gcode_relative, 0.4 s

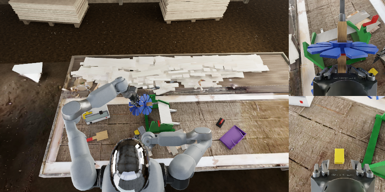R 383 -25 70, 46 22 -86, 45 -89 1, 61. L 552 -48 262, -3 -47 -88, -96 25 -10, 22. Camera -109 -34 1412, 54 -3 -84, -4 -100 2

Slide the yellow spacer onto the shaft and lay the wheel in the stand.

T1 G91 G1 X20.9 Y10.4 Z-41.8 A0.0 B0.5 C0.1 S60.8
T2 G91 G1 X0.0 Y0.0 Z0.0 A0.0 B0.0 C0.0 S0.0
